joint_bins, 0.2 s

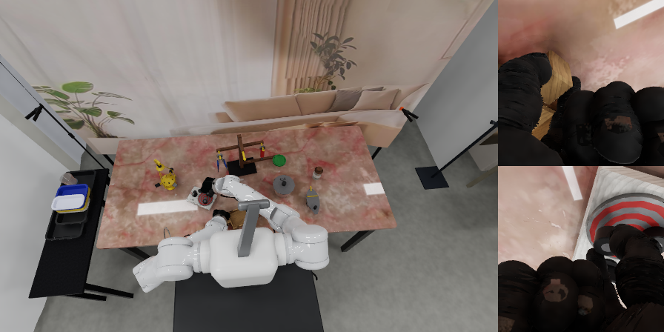R joints -53 -94 34 -59 -79 -22 24, 443 187 65, -25 24 -94, -72 -70 1, 21, tips 14 -129 197, 9 -164 196, 8 -122 129, 21 -120 123, 32 -118 111. L joints 91 -52 -35 -116 81 37 -48, 276 100 21, -17 -26 -95, 95 22 -23, 22, tips -5 123 188, -7 163 190, -1 122 125, 9 123 120, 18 125 100. Camera -197 -17 1426, 50 -3 -86, -9 -100 -2

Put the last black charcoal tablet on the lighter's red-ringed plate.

129 127 127 134 127 127 123 7 128 128 128 128 128 128 128 128 128 128 128 128 128 128 128 128 128 128 128 128 128 128 14 128 128 128 128 128 128 128 128 128 128 128 128 128 128 128
